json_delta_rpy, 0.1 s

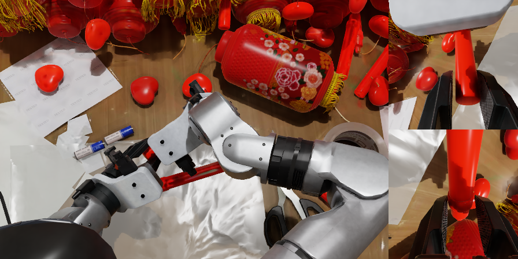R 298 -146 54, 43 5 -90, 79 46 40, 25. L 252 -71 59, 64 -69 -34, -73 -40 -55, 20. Camera 42 -97 751, 31 -5 -95, -18 -98 -1

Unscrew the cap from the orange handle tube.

{"right": {"position": {"x": 1.3, "y": -2.0, "z": 0.0}, "rotation": {"roll": 0.1, "pitch": -0.2, "yaw": 0.2}, "grip": 0.00}, "left": {"position": {"x": -0.3, "y": 0.0, "z": -0.3}, "rotation": {"roll": -0.1, "pitch": 0.6, "yaw": 0.0}, "grip": 0.00}}
